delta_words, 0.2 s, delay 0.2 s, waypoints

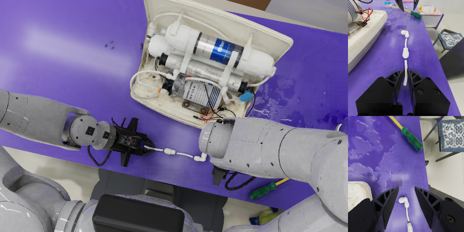R 143 870 4, 14 97 -19, -35 -12 -93, 40. L -74 935 55, 69 71 -14, -20 0 -98, 16. Camera 945, 0 99 17, 100 0 0

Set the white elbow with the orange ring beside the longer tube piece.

R right 0 tipaway 0 open 1 L right 1 up 2 tipnear 1 open 2
